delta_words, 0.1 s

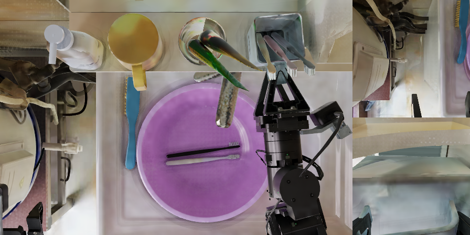R 148 797 58, -9 3 100, -1 100 -3, 71. L -293 821 -163, 1 88 48, 100 -1 0, 98. Camera 1137, -2 100 -1, 100 2 0

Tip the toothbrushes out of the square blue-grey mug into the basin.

R up 12 near 8 tipaway 1 tipright 1 close 11 L right 0 tipaway 0 open 1
